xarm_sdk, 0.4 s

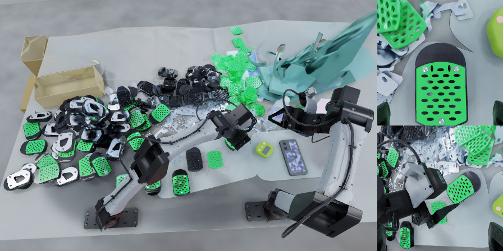R 249 -309 273, 48 52 -71, 0 -80 -59, 89. L 294 -200 93, 25 -42 -87, -86 -52 0, 86. Camera -103 11 924, 47 -1 -88, -4 -100 -1
right.set_servo_cartesian([249.2, -308.5, 273.4, -139.9, -22.7, -17.8])
right.set_gripper_position(768)
left.set_servo_cartesian([293.7, -200.0, 92.8, 180.0, -29.4, -58.7])
left.set_gripper_position(745)

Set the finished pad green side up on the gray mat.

right.set_gripper_position(775)
left.set_servo_cartesian([293.7, -199.7, 86.7, 179.8, -29.1, -58.7])
left.set_gripper_position(742)
